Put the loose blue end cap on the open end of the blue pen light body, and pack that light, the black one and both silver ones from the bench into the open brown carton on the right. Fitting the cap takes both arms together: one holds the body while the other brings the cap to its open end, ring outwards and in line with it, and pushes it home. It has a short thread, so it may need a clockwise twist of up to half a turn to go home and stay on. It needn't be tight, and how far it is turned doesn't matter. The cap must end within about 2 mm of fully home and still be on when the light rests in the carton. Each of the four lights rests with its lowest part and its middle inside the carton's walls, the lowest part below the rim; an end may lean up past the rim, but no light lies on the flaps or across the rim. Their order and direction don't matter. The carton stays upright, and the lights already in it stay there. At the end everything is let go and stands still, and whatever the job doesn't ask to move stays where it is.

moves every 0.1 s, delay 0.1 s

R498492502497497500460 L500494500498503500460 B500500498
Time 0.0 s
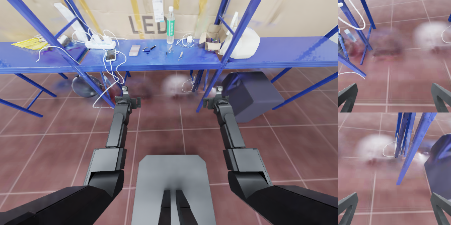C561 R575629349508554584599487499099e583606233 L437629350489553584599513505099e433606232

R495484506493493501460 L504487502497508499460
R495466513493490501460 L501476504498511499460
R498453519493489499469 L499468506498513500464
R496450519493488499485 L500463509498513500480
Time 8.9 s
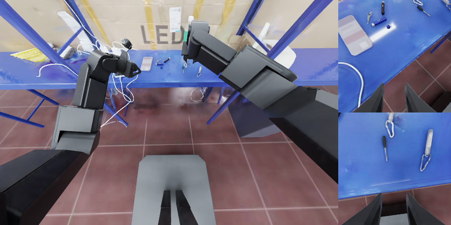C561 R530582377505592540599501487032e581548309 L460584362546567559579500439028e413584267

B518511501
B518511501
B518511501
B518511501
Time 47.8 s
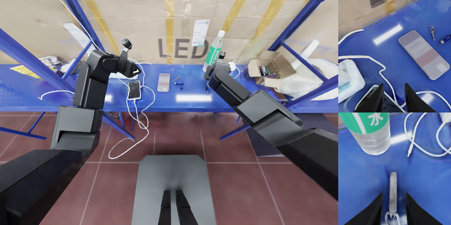C560 R568605376522576561594500466029e599574288 L459584365546567558579500438028e411585270

R500506501
R501506501
R501508500
R500507500
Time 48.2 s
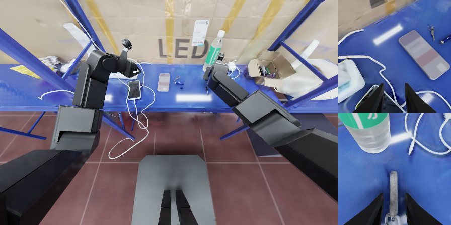C560 R568608376523576561594500465029e597575287 L459584365546567558579500438028e411585270

R500506499
R500506500
R501507500
R501507500
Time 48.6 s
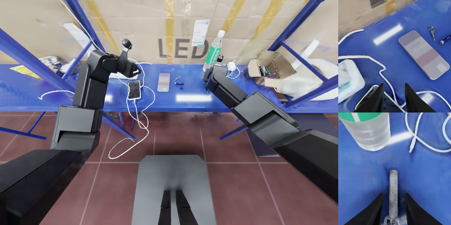C560 R568610376523576561594500465029e597577287 L459584365546567558579500438028e411585270

R500507499
R500505500
R500500500
R500500500
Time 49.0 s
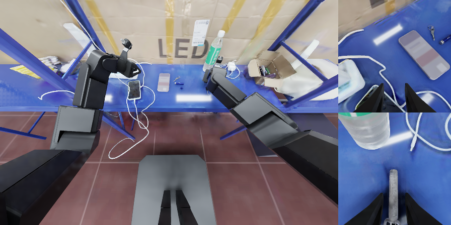C560 R568611377523576561594500465029e596577287 L459584365546567558579500438028e411585270

hold
hold
R500500500500500500471
R500500500500500500471
R501500500500500500486
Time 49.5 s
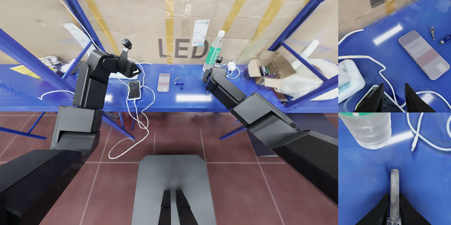C560 R567611377522576561594500465011e596577287 L459584365546567558579500438028e411585270

R501500500500500500491
R501500500500500500491
R501500500500500500491
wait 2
R502486500
R502473500
R512466503501500498491
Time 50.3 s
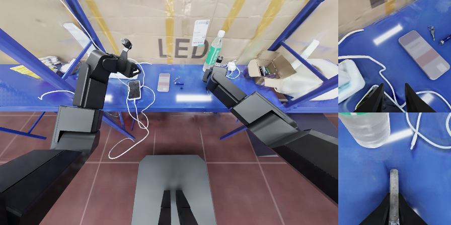C560 R567610375521579557593501464011e598575287 L459584365546567558579500438028e411585270

R525460507504499497491
R533460508504500496491 Le493495500
R533466505502500497491 Le492494500
R531469506502499498491
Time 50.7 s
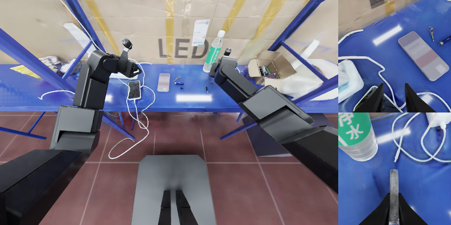C560 R577600377525578557593497464011e604569288 L460585365546567558579499438028e411584271

R534470505503500498491 L499497501
R524477504503501498491 L500497501
R524480504 L504499501501503500500
R527482505501499498491 L509501501500505501500
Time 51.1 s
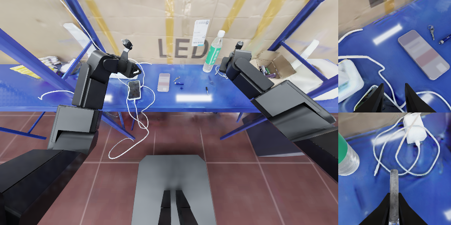C560 R585595378525579557594496465011e610564287 L461584365547566558578500437028e410583271

R543480505501502496491 L511504502499505502500
R534483504502503497491 L507506501498503501500
R533488504501502498491 L510508501497505501500e497492508
R533492504500500498491 L516509501497508502500e498489512
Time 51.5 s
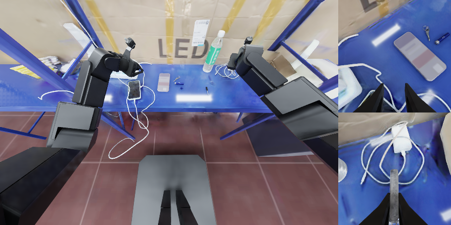C560 R595591380526578557594493466011e615561285 L465584365550567554573501432028e410581274

R547489505501503497491 L516510503497509504500
R538488503501504497491 L507508503498505502500
R535489503501503497491 L509509503497504502500
R534490505500501497491 L515510501497507503500
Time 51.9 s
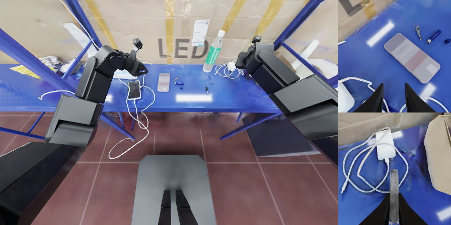C560 R607590381528578556594490466011e619558283 L469586366552571548566504425028e410578278

R546489504500503497491 L520508502497509503500
R537488502501503498491 L514507502498506501500
R536489501501503498491 L514508502497505501500
R536491504500501497491 L516511501497507502500
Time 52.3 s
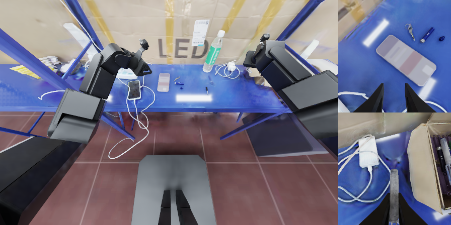C560 R618590382530578554593488466011e622555282 L475587366553573542557505418028e412575283

R546489504500503497491 L522508502497509502500e507487518
R537488502501504498491e505493498 L514507502497505501500e502489512
R536491502500504498491e504494499 L510508503498505503500
R536495506 L514511501497508503500
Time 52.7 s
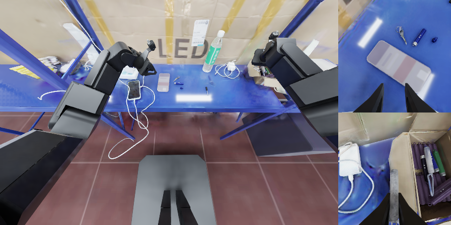C560 R630588384532578553593486465011e623552282 L481588367555575535548505413028e414572288

R543495507500503498491 L519510502497509503500
R531494503500503498491 L514506502497505501500
R530499504500503498491 L513508502497505502500
R533504509 L516510501497507503500
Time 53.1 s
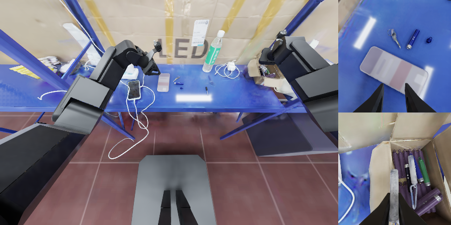C560 R640588387534578552592484464011e623549284 L486589367556577529539505408028e418569292

R540506509500503499491 L521509502497508503500
R527517510 L525510502497511503500
R514529510 L526512503496512504500
R504529507 L527512504495512505500e528476525
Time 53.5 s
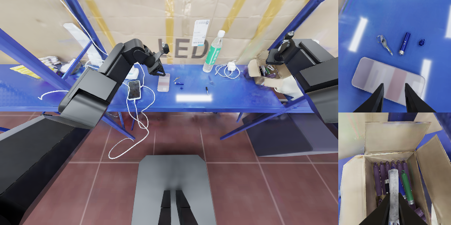C560 R653594391535577554592484463011e619544290 L496592368556581517522505403028e425563300

R504520504 L528512504496513505500e531475525
R506506502 L525513504496513506500
R504499500 L522514504495510506500
R500497502 L513512503496505504500
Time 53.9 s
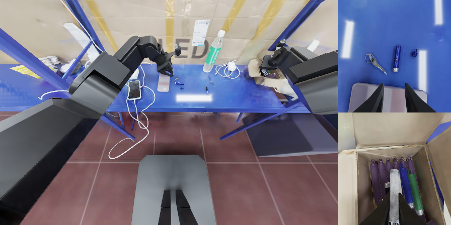C560 R654600391535578551591484462011e615542295 L508594368553585503501503400028e436555308

R499496503 L506514502497502503500
R499496503 L503518500498502502500
R499496503 L503517501497501502500
R498496503 L506513500497501502500
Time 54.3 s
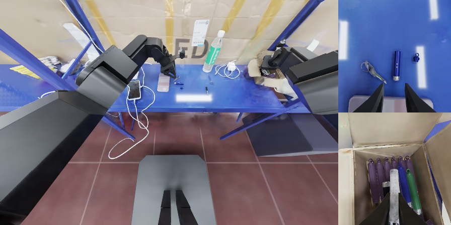C560 R655600391536578551591483462011e614542295 L510599369551586500497501400028e442551311

R498497503 L505508500
R498497503 L501509500
R498498502 L498512499
R498500501 L499513498
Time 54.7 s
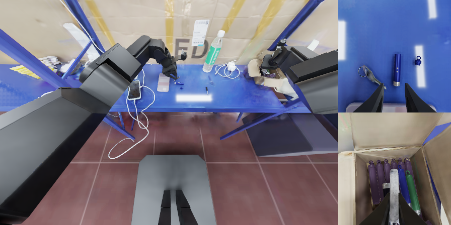C560 R655599392536578552591483462011e614542295 L511600370551586499496501400028e445549312

L500512498e502496502
L500511498e502496502
L497507500
L497503501
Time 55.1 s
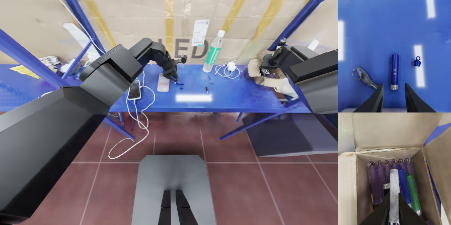C560 R655599392536578552591483462011e614542295 L511603369550586498495500400028e446548312

L498502500
L499502500
hold
hold
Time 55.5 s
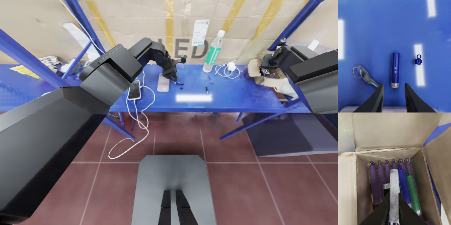C560 R655599392536578552591483462011e614542295 L511603369550587498496500400028e446548312

hold
L499502500
hold
L499502500
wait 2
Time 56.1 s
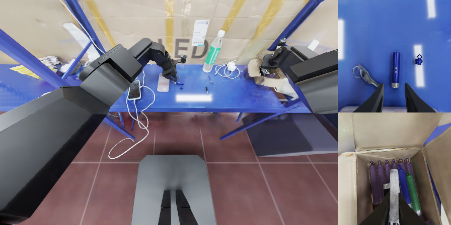C560 R654599392536577552591483462011e614542295 L511604369550586498496500400028e446548312

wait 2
R500500500500500500521 L501502499
R500500500500500500521 L502504499
R500500500500500500516 L503507499
L505508498
L505507497
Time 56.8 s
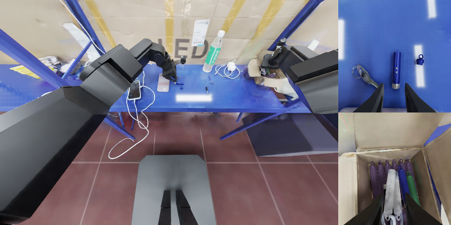C560 R654599392536577552591483462029e614542295 L511605369550586498497500400028e446548312

L504507498
L502508499
L502508498
L502508498
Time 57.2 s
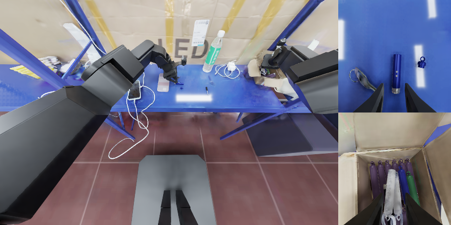C560 R654599392536577552591483462029e614542295 L512607369550586498496500400028e448548313

L502508499
L502508499
L502508498
L501509498
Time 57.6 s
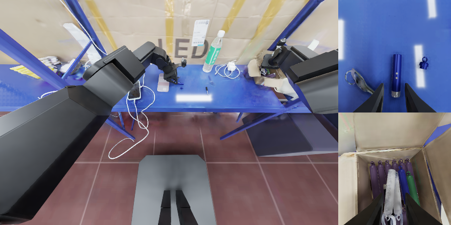C560 R654599392536577552591483462029e614542295 L512609369550586498496500400028e449548313

L501507498e503496502
L501507499e503495502
L498508499
L500500500500500500500
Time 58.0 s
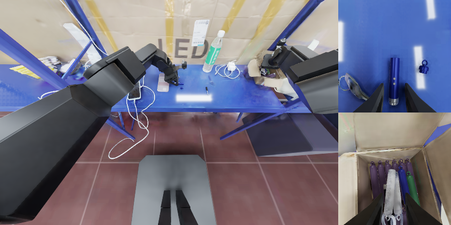C560 R654599392536577552591483462029e614542295 L514611368551586498495500400028e449547313

L500500500
hold
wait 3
R496487496 L499501500500500501472
R493475492 L500501500500500501472
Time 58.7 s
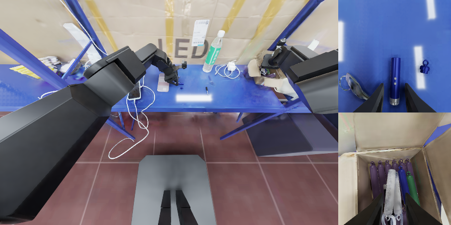C560 R653598392537579549591482461029e616543293 L514611369552586498496500400014e450547313

R486468492503494499500 L500501499500500500487
R485467488503493500500 L501501499500500500490
R483474489502493500500 L501500499500500500490
R475484492502491501500 L501499500500501500490
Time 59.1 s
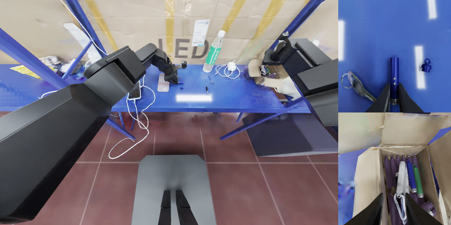C560 R646590388533579552593483468029e622546286 L513611369551586498496500400011e450547313

R470491491502490501500
R470496488501490500500
R484496491501494500500
R484494493501492501500 L500497499
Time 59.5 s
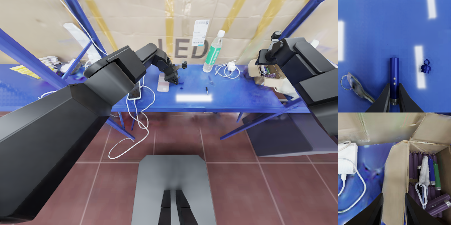C560 R631588386524578558597484482029e626550280 L514611369551586498496500400011e450547313

R479496490500488502500 L500492499
R488498490500491500500 L500491501
R486499490500492500500 L502488501
R479498490500490501500 L502484501
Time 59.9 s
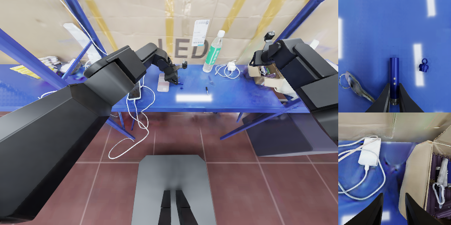C560 R621587384513578561599486497029e627551277 L513610368548587497496499400011e450547313

R474500488499489501500e503508490 L503481501501500497490
R473500489499489501500e502508491 L500481502501500497490
R470499491500488502500 L499481503502501497490e491492501
R469499491500488501500 L498482503e492491502
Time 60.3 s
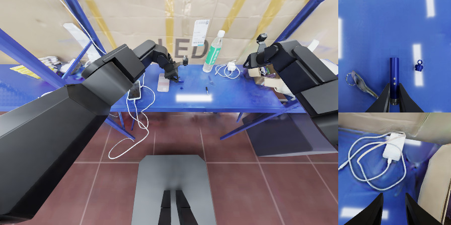C560 R608588380501579561598488514029e628553275 L514605368552585496496497400011e448547313

R469501490500488501500 L493485505504502501490
R467503490499487501500 L496484506504502498490
R468504490499488501500 L497485505504502498490
R467503490499488502500 L496487505504503499490
